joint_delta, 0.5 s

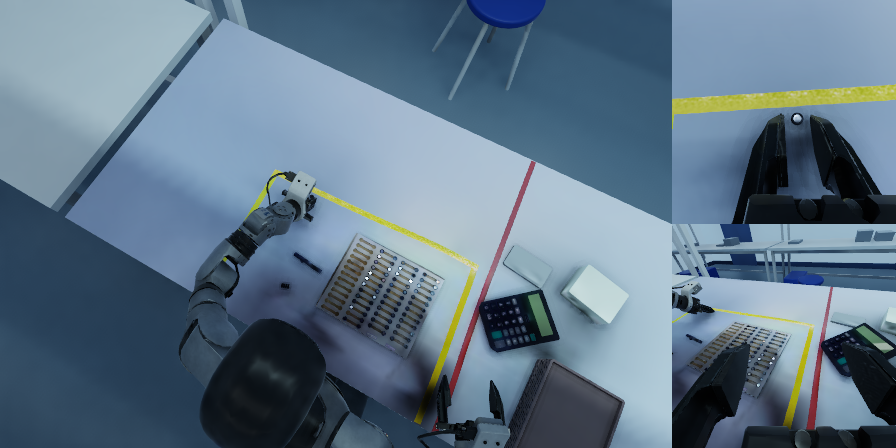R joints 15 -16 -71 -39 24 49 81, 168 -276 197, 88 40 -25, 39 -92 -7, 80. L joints -40 40 -18 20 -52 46 17, 395 206 11, 69 -2 -72, -2 -100 1, 21. Camera 104 -38 964, 26 15 -95, 50 -87 0

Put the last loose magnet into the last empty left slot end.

L498500500500500502502481
